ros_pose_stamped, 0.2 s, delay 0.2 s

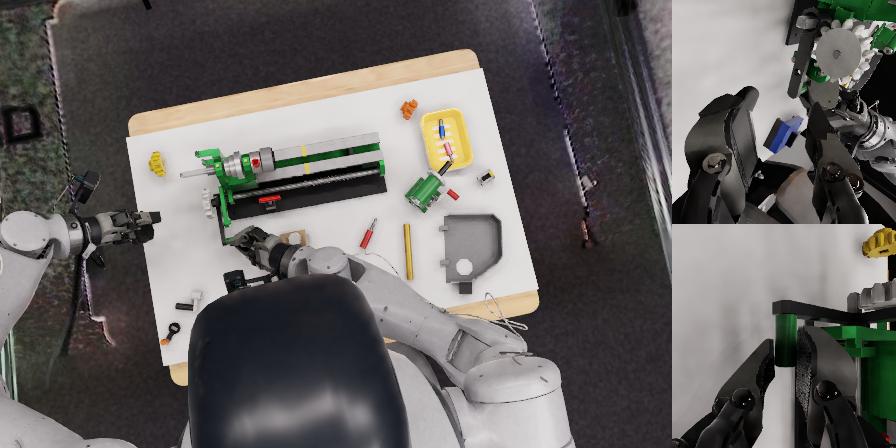R 353 112 45, 49 70 -52, 73 0 69, 14. L 414 264 109, 10 -76 -64, 23 -61 76, 28. Camera 155 -49 1361, 14 -3 -99, -20 -98 0
right_pose: {position: {x: 0.3530, y: 0.1119, z: 0.0447}, orientation: {x: -0.510, y: -0.707, z: -0.491, w: 0.006}}
right_gripper: {position: 0.0139}
left_pose: {position: {x: 0.4137, y: 0.2637, z: 0.1091}, orientation: {x: 0.897, y: 0.128, z: -0.005, w: 0.423}}
left_gripper: {position: 0.0279}

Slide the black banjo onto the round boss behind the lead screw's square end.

right_pose: {position: {x: 0.3534, y: 0.1042, z: 0.0448}, orientation: {x: -0.512, y: -0.705, z: -0.491, w: 0.007}}
right_gripper: {position: 0.0000}
left_pose: {position: {x: 0.4135, y: 0.2638, z: 0.1091}, orientation: {x: 0.897, y: 0.128, z: -0.006, w: 0.423}}
left_gripper: {position: 0.0282}
